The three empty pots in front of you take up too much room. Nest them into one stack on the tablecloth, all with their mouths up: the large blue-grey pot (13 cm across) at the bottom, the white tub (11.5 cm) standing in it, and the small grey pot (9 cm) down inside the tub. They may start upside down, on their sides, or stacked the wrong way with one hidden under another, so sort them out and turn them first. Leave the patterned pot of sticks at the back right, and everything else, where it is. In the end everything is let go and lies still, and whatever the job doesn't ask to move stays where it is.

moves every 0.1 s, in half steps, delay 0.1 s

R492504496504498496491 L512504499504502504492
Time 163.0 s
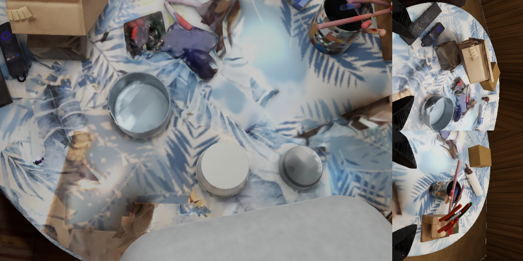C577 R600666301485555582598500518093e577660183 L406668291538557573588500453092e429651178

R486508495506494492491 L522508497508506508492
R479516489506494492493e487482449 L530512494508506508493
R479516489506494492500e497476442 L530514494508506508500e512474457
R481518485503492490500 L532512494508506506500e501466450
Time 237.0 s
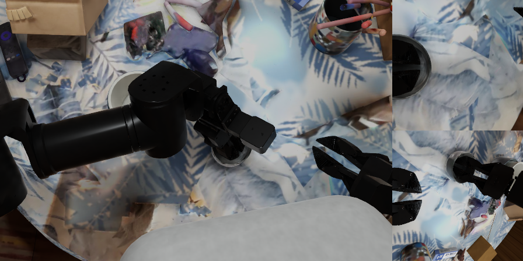C577 R561694287453566559541457581011e641594205 L527722287534591475440500420009e431642266

L500506498500500500524
L500504498500500500518
L500504498500498500517
L500504498500498500517
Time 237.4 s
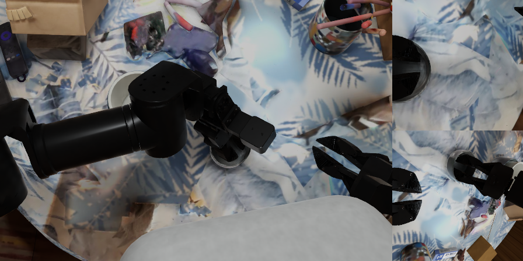C577 R561694287453566559541457581011e641594205 L527722287534591475440500420017e431642266

L500504498500500500517
L500504498500500500517
L498504498500500500517
L498504498500500500517
L498504498500500500517
L498504498500500500517
L498504498500500500517
L498504498500500500517
L498504498500498500517
L498504498500498500517
L498504498500500500517
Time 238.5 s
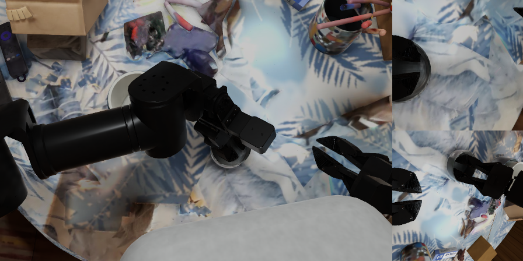C577 R561694287453566559541457581011e641594205 L527722287535591475441501420017e431642265

L498504498500500502517
L498504498500500502517
L498504498500500500517
L496504498500500500517
L496504498500500500517
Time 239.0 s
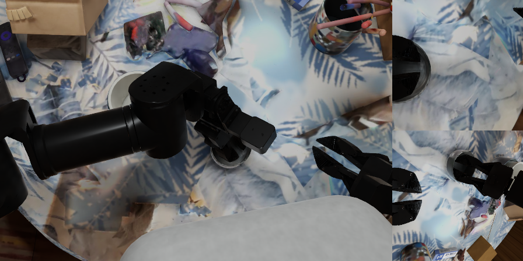C577 R561694287453566559541457581011e641594205 L527722287535591475441501420017e431642265

L494492498498500502517
L494480500498500502517
L496470502500500500517
L498464506502500498517
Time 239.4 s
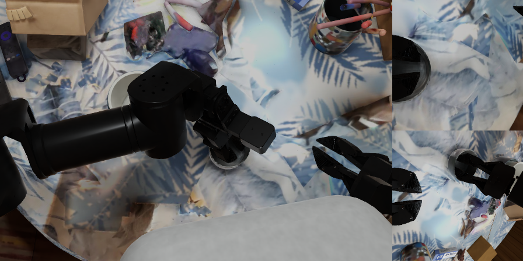C577 R561694287453566559541457581011e641594205 L526720286533591474441499420017e430642266

L498462504502500498517
L498462506500500500517
L498472506500500500517
L496472508502500498517
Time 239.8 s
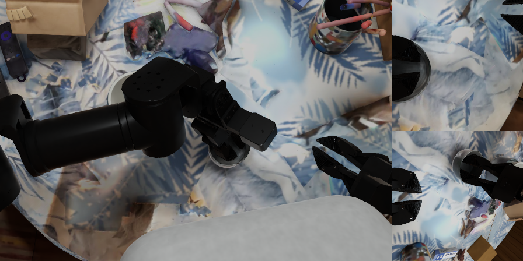C577 R561694287453566559541457581011e641594205 L526714287534591475441499420017e429640266

L494468506500500500517
L494464508500500500517
L495464510502500498517
L492466508502500498517
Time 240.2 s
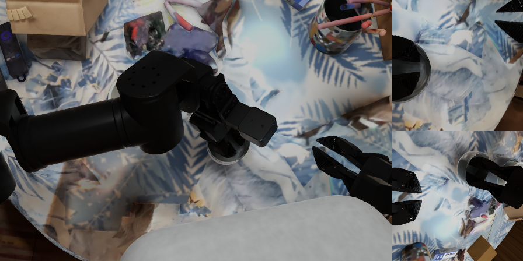C577 R561694287453566559541457581011e641594205 L524709287534591475441500420017e427638267

L492464508502500500517
L496470506500500500517
L494472508500500498517
L490470509500500500517
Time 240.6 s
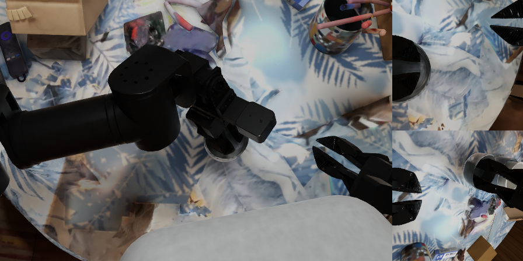C577 R561694287453566559541457581011e641594205 L523704288534591475441500420017e426637268

L491466511502500500517
L492464508502500498517e492496498
L490466509500500500517e492496498
L490468509500500500517
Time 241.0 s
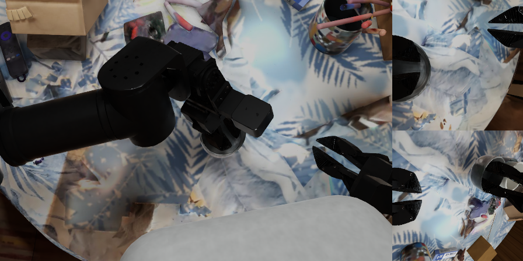C577 R561694287453566559541457581011e641594205 L521699289534591475441500420017e424635269

L494474506502500498517
L496482506502500498517
L498492502500500500517
L500494502500500500517
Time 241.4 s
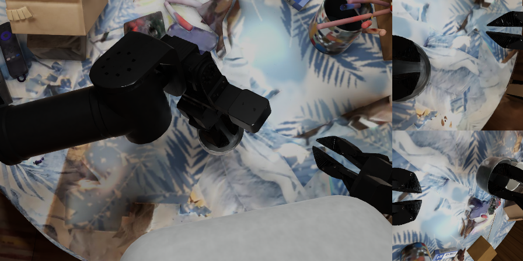C577 R561694287453566559541457581011e641594205 L520696290534591475441500420017e423635269

L500494502500500500517
L500494502500500500517
L502494502500500500517
L502496502502500500517
L502498502500500500517
L500498500500500500517
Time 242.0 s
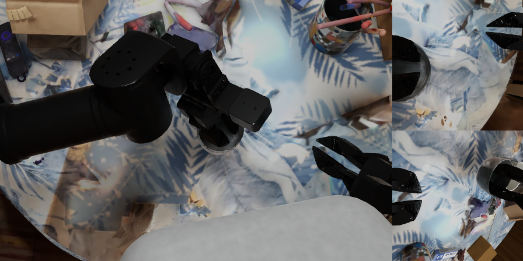C577 R561694287453566559541457581011e641594205 L520695290534591475441500419017e423634269

L500500500500500500517
L500500500500500500517
L500500500500500500517
L489498513500490498517e487502491
L459492546498462492517e460504472
L409490583495430490517e427504446
L354490604496412496517e410498429
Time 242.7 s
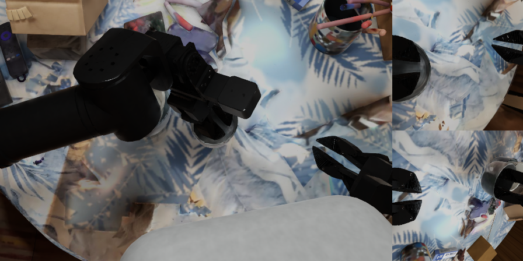C577 R561694287453566559541457581011e641594205 L515694297541589481456501410017e418634265

L319490596498412504517e410488425
L324490572502426508517e422480434
L376492539502454508517e449482455
L447496511500482504517e479492481
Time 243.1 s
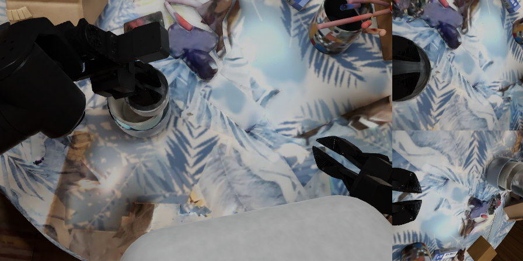C577 R561694287453566559541457581011e641594205 L482692314543590505510501401017e402632253

L490500499500496500517
L500502496500500500517
L498504498500500500517
L498504498498500500517
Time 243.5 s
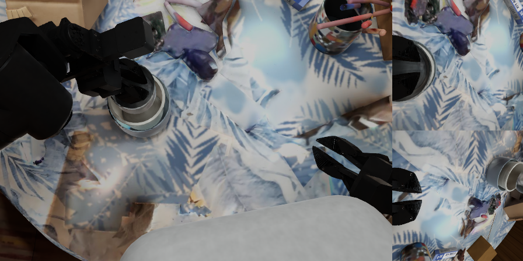C577 R561694287453566559541457581011e641594205 L479691315542590507515501401017e400632251

L500502498498500500517
L500502498500500500517
L500500500500500500517
L500500498500500500517
L500500500500500500517
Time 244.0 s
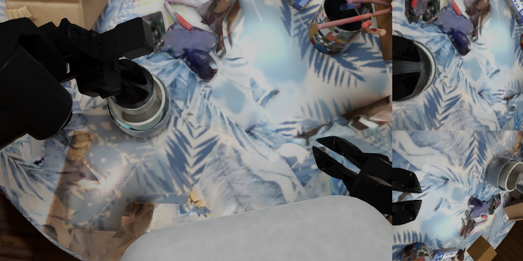C577 R561694287453566559541457581011e641594205 L478692315542590507515501401017e400632251

L500500500500500500517
L500500500500500500517
L500512500500500500517
L500524500500500500517
L500534498500500500517
L500534498500500500517
L500534498498500500517
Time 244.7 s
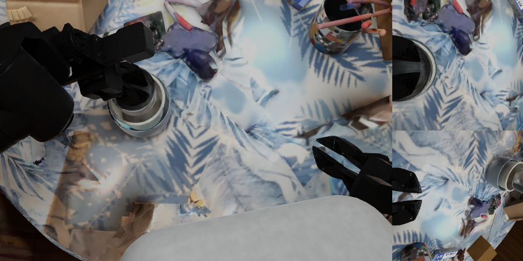C577 R561694287453566559541457581011e641594205 L478696315542590507515501401017e400633250

L500534500498500502517
L500522500500500502517
L502522498500500500517
L500526500500500500517
